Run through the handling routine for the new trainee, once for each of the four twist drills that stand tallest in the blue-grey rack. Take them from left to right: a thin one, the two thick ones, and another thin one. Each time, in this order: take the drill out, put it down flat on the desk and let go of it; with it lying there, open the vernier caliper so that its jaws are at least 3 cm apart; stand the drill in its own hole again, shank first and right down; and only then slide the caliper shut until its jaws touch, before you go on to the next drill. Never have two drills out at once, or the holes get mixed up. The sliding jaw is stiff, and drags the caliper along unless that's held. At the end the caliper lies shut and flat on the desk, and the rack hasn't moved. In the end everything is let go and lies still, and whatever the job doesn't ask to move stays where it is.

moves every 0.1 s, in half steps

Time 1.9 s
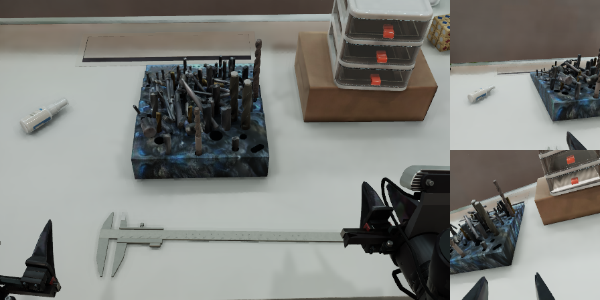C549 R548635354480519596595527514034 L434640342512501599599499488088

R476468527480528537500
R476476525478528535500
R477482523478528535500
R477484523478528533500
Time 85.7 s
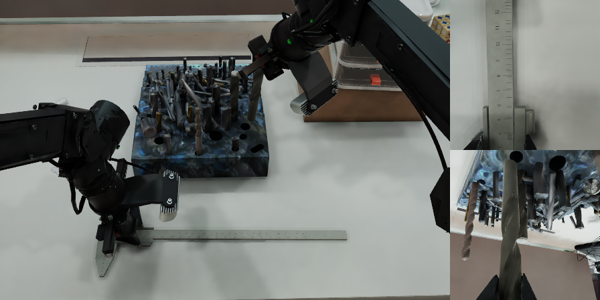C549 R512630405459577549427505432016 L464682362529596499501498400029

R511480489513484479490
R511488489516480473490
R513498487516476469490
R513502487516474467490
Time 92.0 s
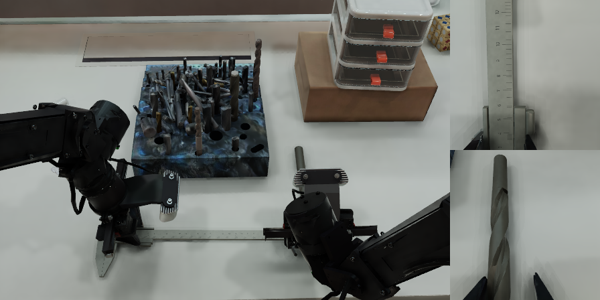C549 R536680373503558582600496500033 L464682361529596498501498400029

R491468459
R493478453
R495494456
R498508472
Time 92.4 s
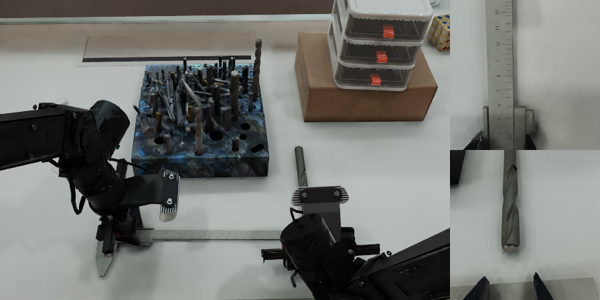C549 R535679363501558581600496502033 L464682361529596498501498400029

R497512488506502504500
R494512494506502506500
R495520490
R495518490 L500494500
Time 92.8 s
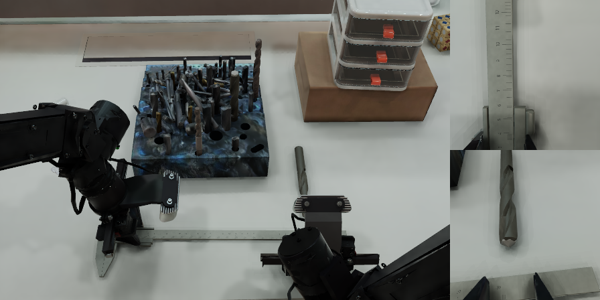C549 R535680363502553585600499498033 L464682361529596498501498400029

R495516490494496500500 L500488500
R497516490492494497500 L500490500
R497516490492494497500 L500492502
R499516490492494497500 L508492503
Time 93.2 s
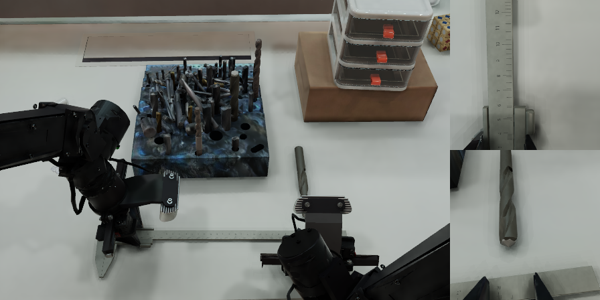C549 R535680363503553585600500497033 L464681361528596498501497400029

R501516490492494497500 L516492503
R503516490492494497500 L532492502
R503516490492494497500 L542494503
R501518490492494497500 L536494504
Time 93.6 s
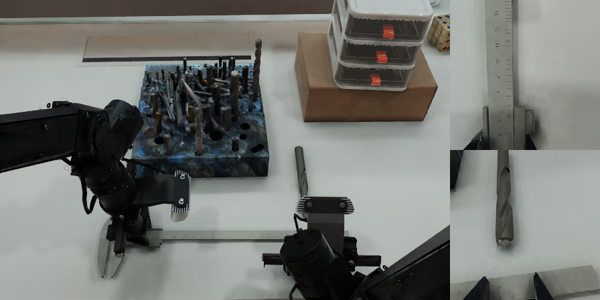C549 R535680363503552585600500497033 L469681361527596497502497400029

R499516490492494497500 L532494504
R497516492492494497500 L530492504
R497516492490494497500 L530492504
R497516492492494497500 L528492506
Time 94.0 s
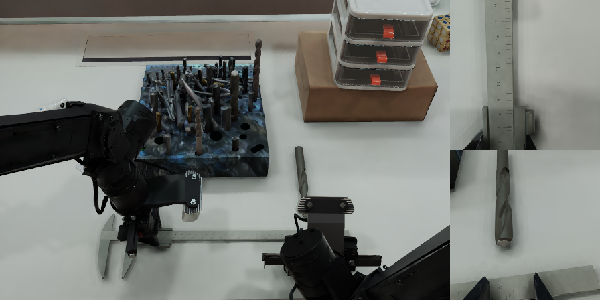C549 R535680363503553585600499497033 L472681361527596497502497400029

R497518490492492497500 L522492505
R497516490492492497500 L520496505
R495516490492494497500 L522498505
R495516490490494499500 L524500506
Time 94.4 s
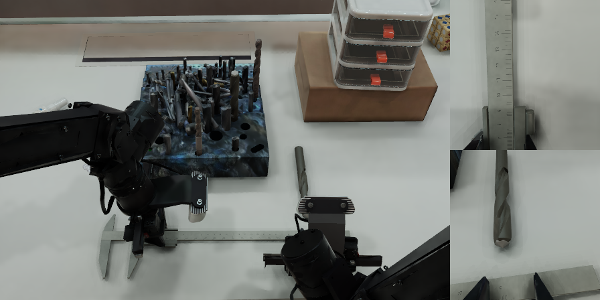C549 R536680363503552585600499497033 L475682361527596497502497400029

R495516492490494499500 L522500505
R495518490492492499500 L516500505
R495516490492492499500 L514498505
R493516492492492499500 L512498505
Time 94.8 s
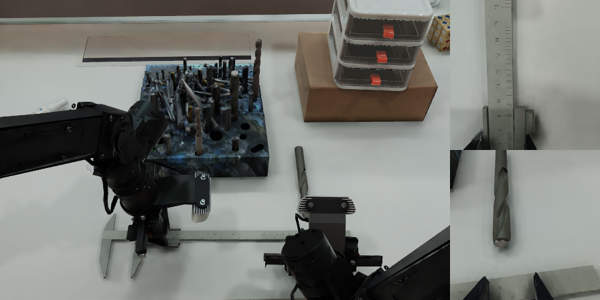C549 R536680363503552585600499497033 L475682361527596498501497400029

R493516492492492497500 L512500505
R493516490492492497500 L512500503
R493516490492492499500 L510498503
R495516492492494499500 L510500503
R493516492492494497500 L508500503
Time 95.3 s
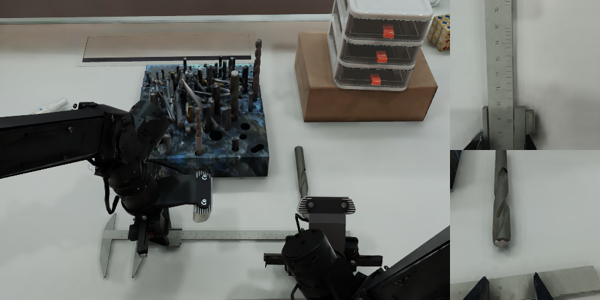C549 R536680363503552585600499496033 L476682361527596498501498400029

R493516490492492497500 L508498503
R495516490490492499500 L506498500
R495516490490492499500 L504498500
R493516490492492499500 L504498500
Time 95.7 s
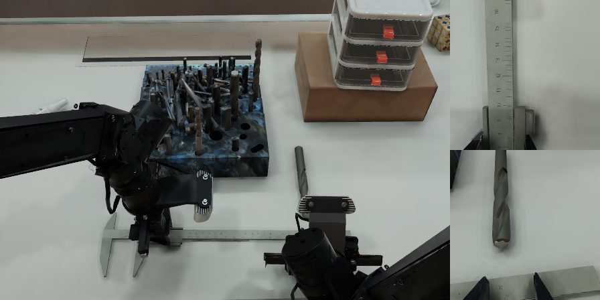C549 R536680363503553585600500497033 L476682362527596499501498400029

R493516490492492497500 L504500500
R493516490492494497500 L504498500
R494500494492494497500 L504498500
R494486496492494497500
R493480512494494500500
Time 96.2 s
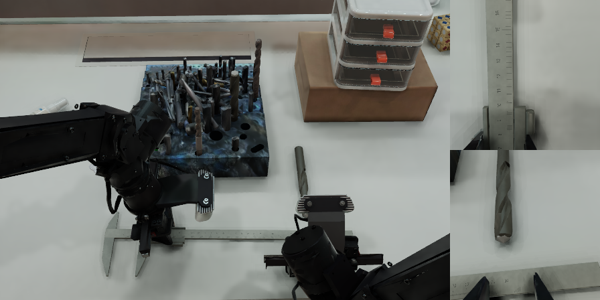C549 R536680362502557582600497499033 L477682362529596499501498400029

R492474532
R491480554 L494500498
R490488563506500504500 L494500498
R491490548506500504500 L494500498
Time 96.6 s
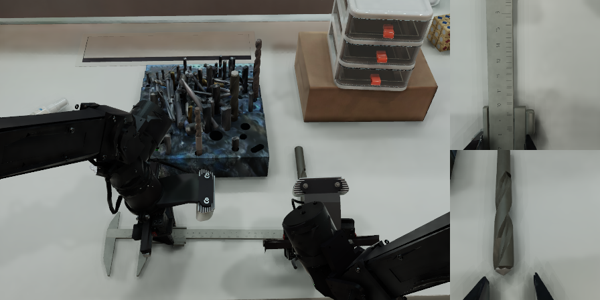C549 R536680369502560580600496500033 L478682362529596499501498400029

R489492539508500506500 L494500498
R489496539510500507500 L494500498
R492496534508500505500 L494500498
R493498518 L494500498
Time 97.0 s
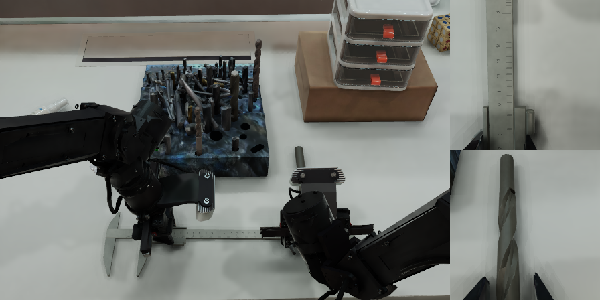C549 R534681375501557582600498500033 L478682362529596498501498400029

R495502508 L494500498
R498502504 L494500500
L496500500
R498502500500500500467 L496502502
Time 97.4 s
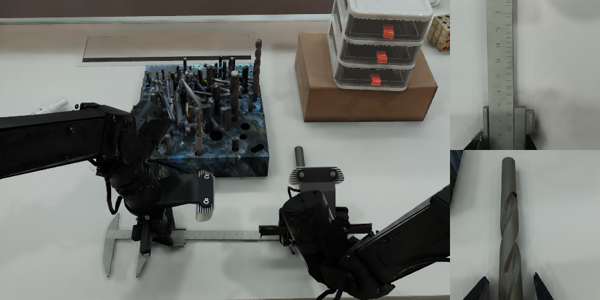C549 R534681375501556583600499500026 L478682361529596498501497400029

R498502500500500500467 L496502502
R502502500500500500480 L496500502
R502502500500500500485 L496500502
R502502500500500500485 L496502502
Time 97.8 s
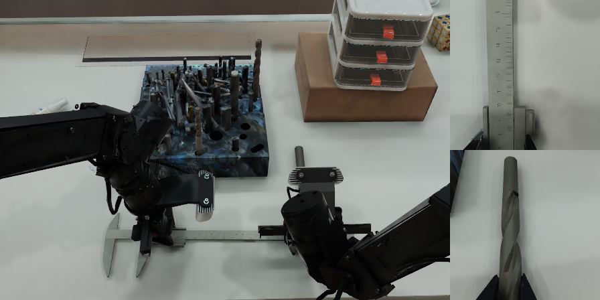C549 R534681375500556583600499500016 L478682361529596498501497400029

R502500500500500500485 L496502502
R502492500
R500484500
R502474500
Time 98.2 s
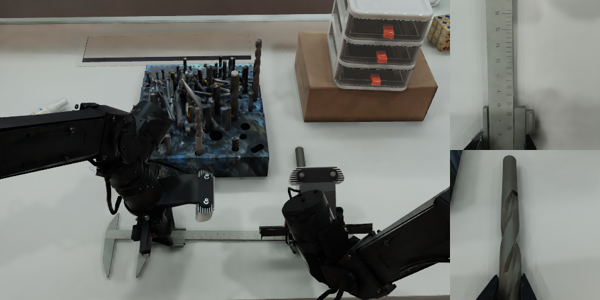C549 R534681375501557582600498501016 L477682361529596498501498400029

R498462504
R495466508506502504490
R493470512508502505490
R491470513510502507490
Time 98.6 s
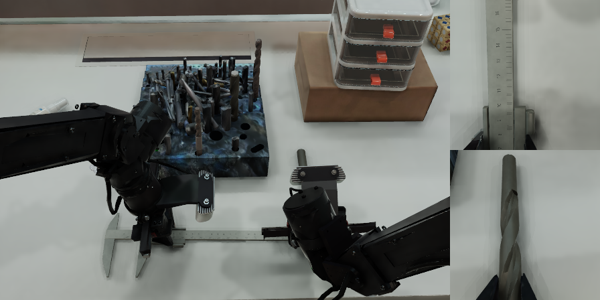C549 R535680374502560580600495501016 L477682361529596498501498400029

R491472513510502507490
R491472513512502507490
R491472515512502507490
R491472513510502507490
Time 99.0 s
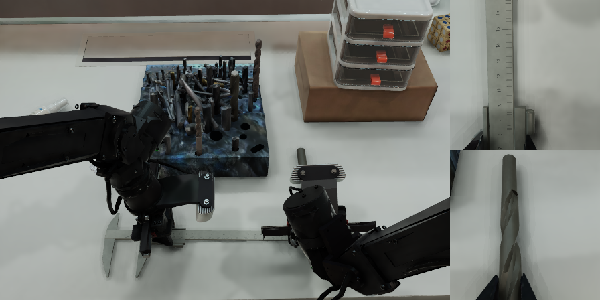C549 R535679374501560580600496501016 L477682361529596498501498400029

R493478512510502507490
R497486508506502502490
R500494504
hold
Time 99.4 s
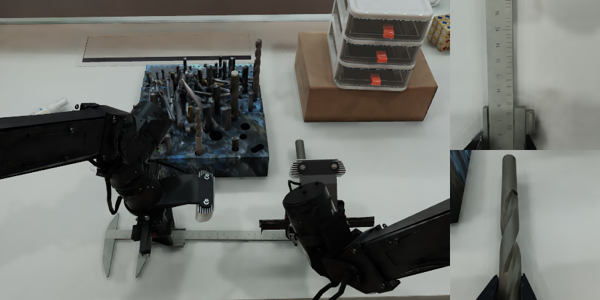C549 R534676375500557582600498501016 L477682361529596498501498400029

hold
hold
hold
R500494502498506506490
R498486506495512514490
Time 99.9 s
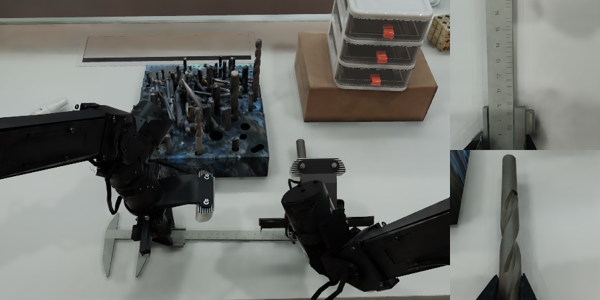C549 R534676376501558582600500499016 L477682361529596498501498400029

R495476510493518522490
R493470512490522527490
R493468512488526531490
R493468512486528533490
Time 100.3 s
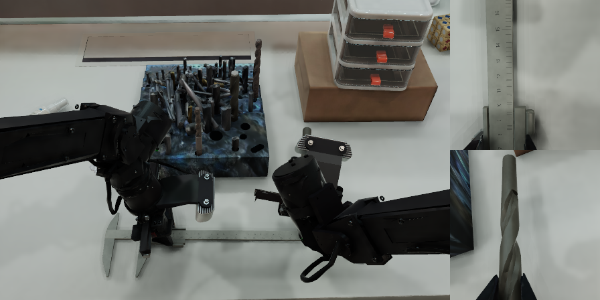C549 R532669379503561579597516484016 L477682361529596498501498400029

R491468511484528535490
R491466511484528535490
R489466511484528535490
R489466511484528535490
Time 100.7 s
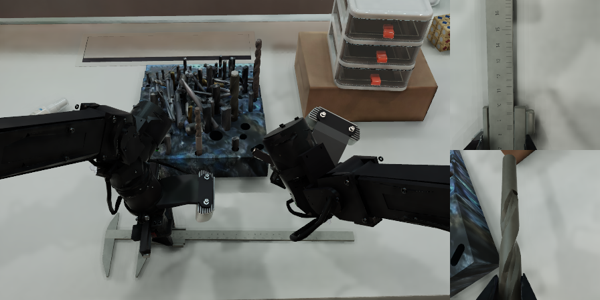C549 R529661382503568573587534465016 L477682361529596498501498400029

R489468511484528535490
R491474511482528535490
R491476511482528535490
R489476511482528533490
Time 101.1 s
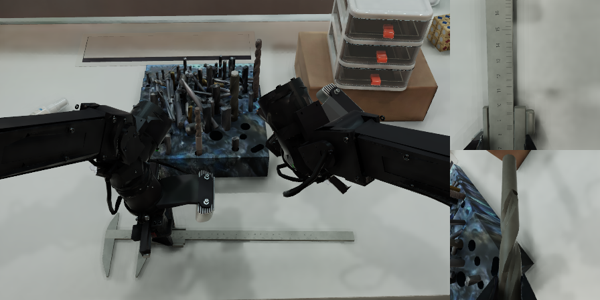C549 R527653386500574568569549447016 L477682361529596498501498400029

R489476509484526533490
R490480507484526533490
R491482509484526533490
R489482509482526533490
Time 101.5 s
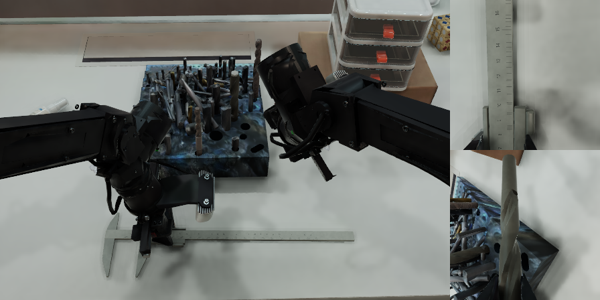C549 R525648389496577563551556434016 L477682361529596498501498400029

R489482509482526531490
R489484509484524531490
R490486507484524531490
R487486509484526531490
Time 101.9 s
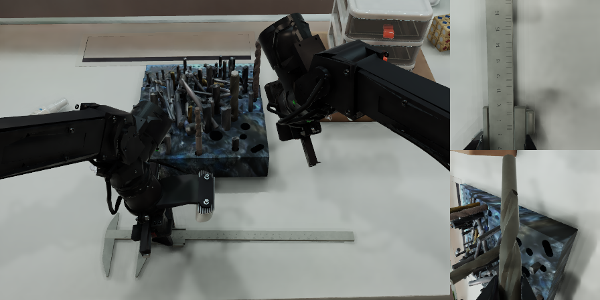C549 R522643393490581558524559423016 L477682361529596498501498400029

R487484509484526533490
R488486507482526533490
R487486509482526535490
R487488509482526535490
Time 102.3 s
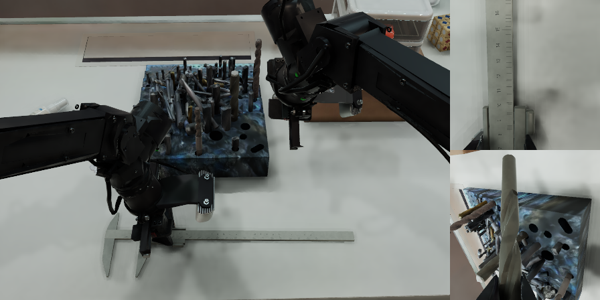C549 R520639396483582554498555416016 L477682361529596498501498400029

R485486509482526535490
R485486509482526535490
R483486509484526535490
R485488509484526535490
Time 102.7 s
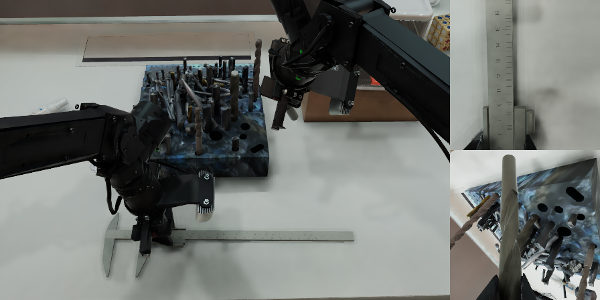C549 R517635399476582552472546416016 L477682361529596498501498400029

R483488511482526535490
R483486511482528537490
R483488511484528537490
R483490511484526537490
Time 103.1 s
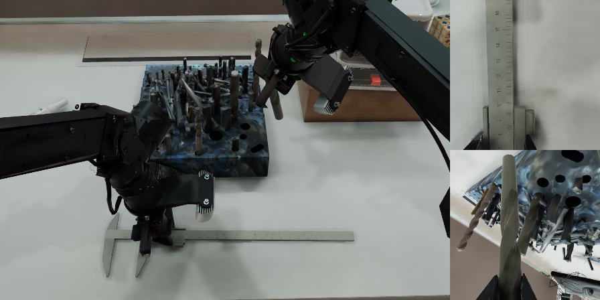C549 R515632402470580552450533420016 L477682361529596498501498400029

R483490511484526537490
R483492513484526537490
R481492511484524537490
R481494511486522535490
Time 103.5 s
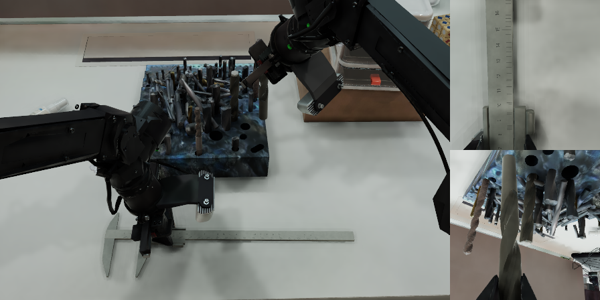C549 R513630406464577552431516429016 L477682361529596498501498400029

R486498505490512523490
R488500503493508520490
R488504503491506521490
R490512501493500516490
